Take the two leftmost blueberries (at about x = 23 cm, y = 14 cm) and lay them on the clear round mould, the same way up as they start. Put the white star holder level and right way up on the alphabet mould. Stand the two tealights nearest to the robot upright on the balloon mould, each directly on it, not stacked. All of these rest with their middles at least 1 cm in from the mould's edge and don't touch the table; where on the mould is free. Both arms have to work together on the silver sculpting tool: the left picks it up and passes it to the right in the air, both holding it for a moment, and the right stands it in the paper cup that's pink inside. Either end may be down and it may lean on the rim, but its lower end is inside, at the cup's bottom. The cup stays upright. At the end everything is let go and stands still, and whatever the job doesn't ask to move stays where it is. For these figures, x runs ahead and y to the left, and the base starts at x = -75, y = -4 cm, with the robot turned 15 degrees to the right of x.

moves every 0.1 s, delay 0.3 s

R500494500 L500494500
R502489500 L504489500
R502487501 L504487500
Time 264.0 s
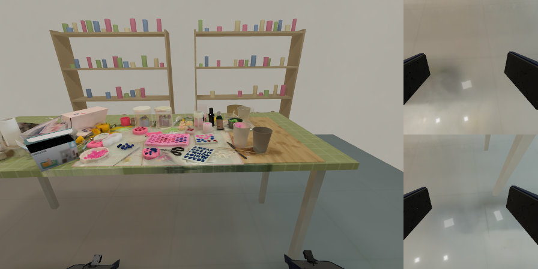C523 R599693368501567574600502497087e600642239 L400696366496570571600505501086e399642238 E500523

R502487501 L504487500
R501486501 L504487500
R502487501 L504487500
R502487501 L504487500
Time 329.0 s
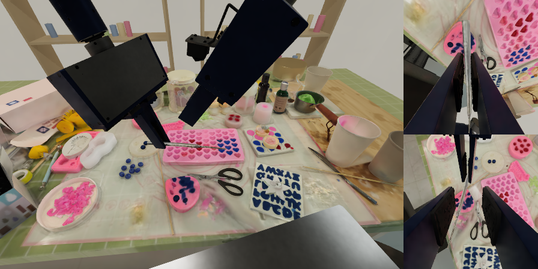C542 R492539313449585513524499597029e600488309 L478559316536593488540496592006e401508279 E484542

L501498500e499500500
hold
hold
hold
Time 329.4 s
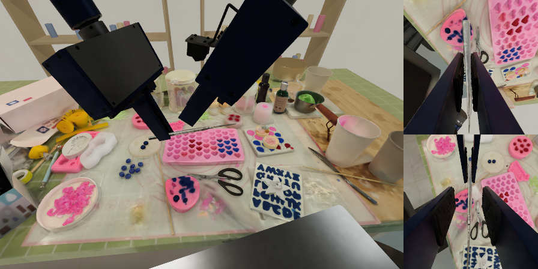C542 R492539313449585513524499597029e600488309 L479555317541591489526500597006e401507278 E484542

hold
R502503500
R503506500
R504507501
R503506501
R503505500
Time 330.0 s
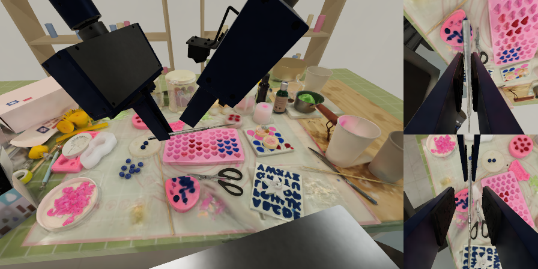C542 R492540313450585513524499597029e600488309 L479555317541591489525500597006e401507277 E484542

R502505500
R502504500
R502502500
R501503500
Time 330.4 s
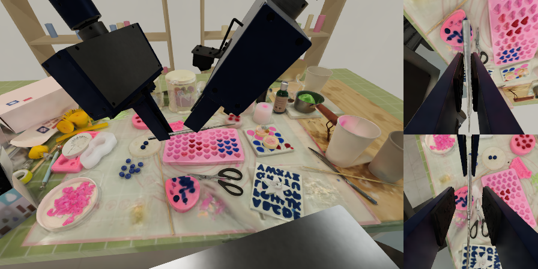C542 R493542313450586513524499597029e602489309 L479555317541591489525500597006e401507277 E484542

R501504500
R502504500
R502504500
R502505499
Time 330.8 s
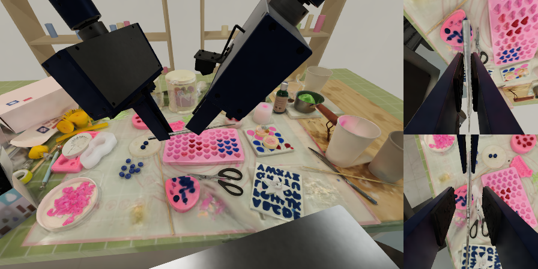C542 R494544313450585513524499597029e603489310 L479555317541591489525500597006e401507277 E484542

R502505499
R501502500
R501502500
R502504500
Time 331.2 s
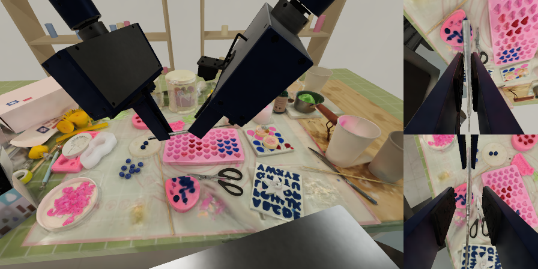C542 R495546312450586513524499597029e604490310 L479555317541591489525500597006e401507277 E484542

R501503500
R500501500500501500470
R500500500500501500470
R500500500500500500493
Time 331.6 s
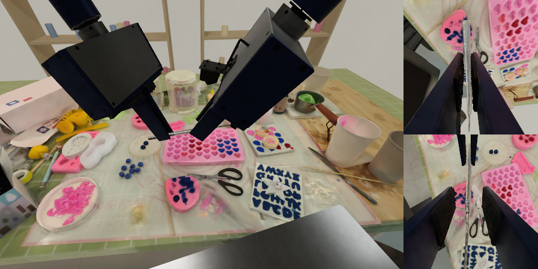C542 R496547312450586513524499597029e604490310 L479555317541591489525500597006e401507277 E484542

R500500500500500500494
R500500500500500500494
R500500500500500500494
hold
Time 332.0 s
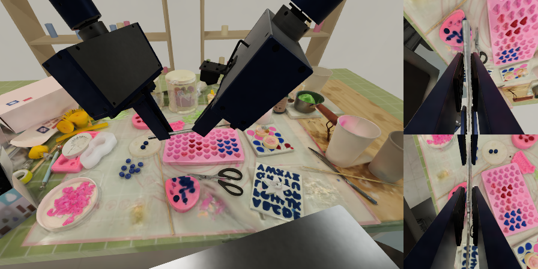C542 R496547312450585513524500597007e605490310 L479555317541591490525500597006e401507277 E484542

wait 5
L500500500500500500520
L500500500500500500520
L500500501500500500508
hold
hold
hold
L497494501
